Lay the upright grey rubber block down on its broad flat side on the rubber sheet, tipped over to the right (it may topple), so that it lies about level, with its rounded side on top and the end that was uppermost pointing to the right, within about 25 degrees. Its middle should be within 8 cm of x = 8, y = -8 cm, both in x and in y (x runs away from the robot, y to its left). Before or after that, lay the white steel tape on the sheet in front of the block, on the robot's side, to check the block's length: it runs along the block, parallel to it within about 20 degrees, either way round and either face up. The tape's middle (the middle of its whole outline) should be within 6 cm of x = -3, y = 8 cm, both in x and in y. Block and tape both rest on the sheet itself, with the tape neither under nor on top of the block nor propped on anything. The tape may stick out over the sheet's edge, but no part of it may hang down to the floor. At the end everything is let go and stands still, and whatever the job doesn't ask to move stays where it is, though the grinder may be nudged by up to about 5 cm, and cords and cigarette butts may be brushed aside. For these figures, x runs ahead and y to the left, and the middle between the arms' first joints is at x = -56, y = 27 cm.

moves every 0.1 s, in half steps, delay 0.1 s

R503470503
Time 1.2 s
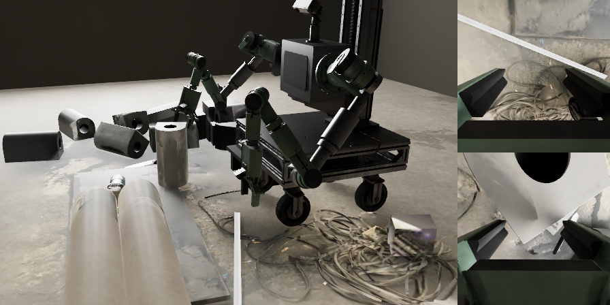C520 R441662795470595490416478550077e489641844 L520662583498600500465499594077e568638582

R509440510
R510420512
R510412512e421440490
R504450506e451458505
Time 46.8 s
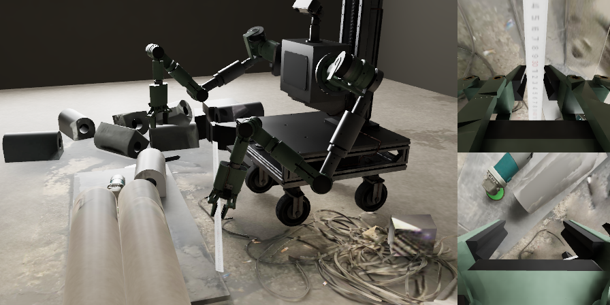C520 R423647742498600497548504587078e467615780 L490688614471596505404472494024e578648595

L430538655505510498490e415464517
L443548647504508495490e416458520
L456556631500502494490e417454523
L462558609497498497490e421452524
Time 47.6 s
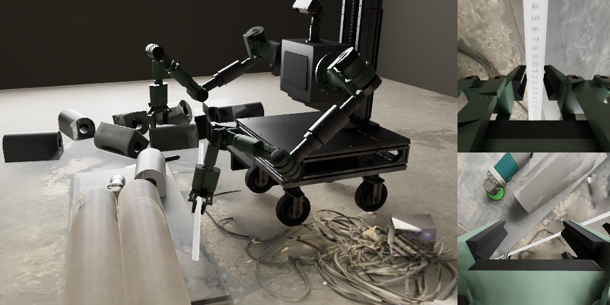C520 R423647742498600497548504587078e467615780 L469712662477597505403477493024e545629605

L459534491490486505490e457460524
L462522486493486506490e467466520
L470514484494490504490e476476512
L480506490497496503490e486484510
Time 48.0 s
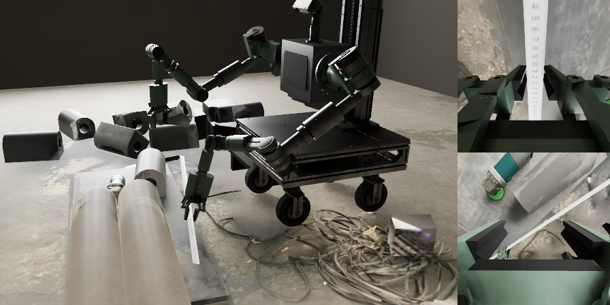C520 R423647742498600497548504587078e467615780 L462719660474597497405474484024e537622609

L492500499e495494502
hold
hold
hold
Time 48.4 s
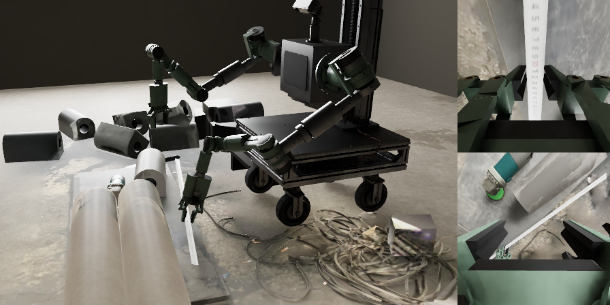C520 R423647742498600497548504587078e467615780 L460720659473596495405473482024e535620611

hold
L496506505e498500512
L486516520e493500536
L477526538e489500564
L472530547e490498584
L473526545e491496586
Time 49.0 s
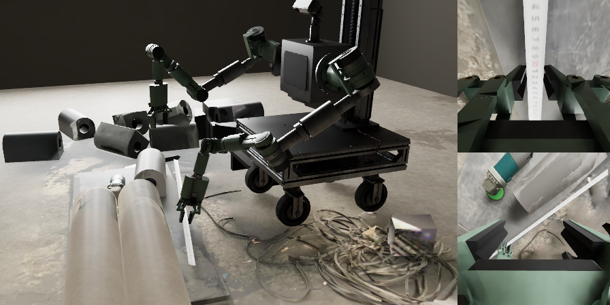C520 R423647742498600497548504587078e467615780 L456723665473596495405473483024e534620618

L476518540e496494575
L484510526e498496552
L495502513e501498522
hold
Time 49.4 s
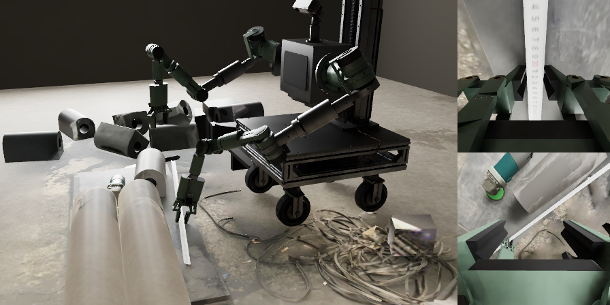C520 R423647742498600497548504587078e467615780 L452727671473596495405473483024e533619631

hold
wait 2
L500500500500500500522
L500502500500500500522
L500500500500500500520
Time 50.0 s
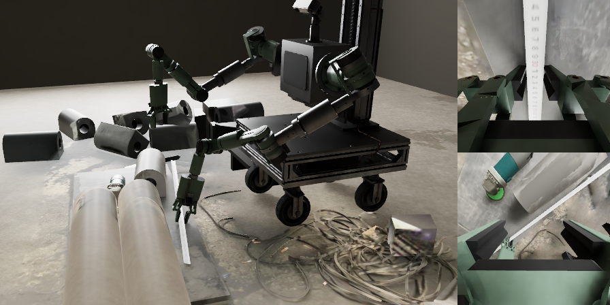C520 R423647742498600497548504587078e467615780 L452727672473596496405473483032e533619632

L500500500500500500506
hold
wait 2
L500480500
L500458500
